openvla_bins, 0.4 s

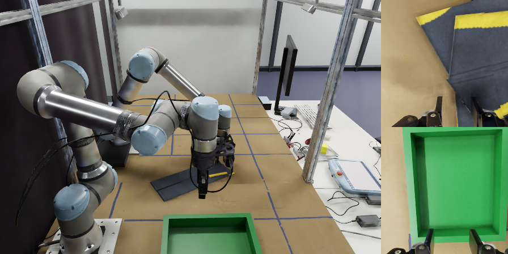R 39 211 894, 0 88 48, -1 48 -88, 46. L 168 186 1498, 0 88 47, -97 12 -22, 35. Camera 903, 0 -88 -48

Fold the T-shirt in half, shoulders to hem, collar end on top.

128 128 128 128 128 128 133 128 128 127 128 128 128 0
